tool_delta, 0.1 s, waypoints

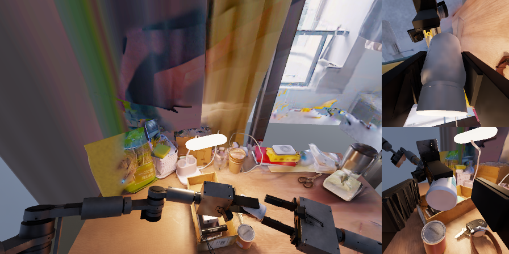R 232 511 306, -91 -1 41, 41 0 91, 66. L 188 520 322, 99 14 -7, -13 98 18, 37. Base. Camera 688, 0 57 82, 100 0 0

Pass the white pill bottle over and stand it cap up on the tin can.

R500500494500500499499 L502503501495504505496 B500500500
